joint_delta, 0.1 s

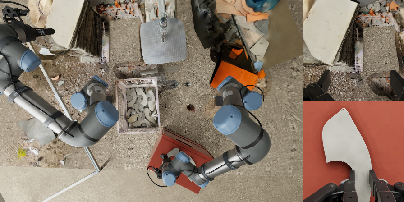R joints 52 -123 -92 -54 90 3, -426 -43 325, 0 -1 -100, 67 74 0, 23. L joints -45 -52 -112 -85 71 40, 367 611 714, 48 0 -88, 1 -100 0, 88. Camera -1 -3 1437, 0 7 -100, 0 -100 -7

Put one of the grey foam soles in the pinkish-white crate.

R500510506486501499477
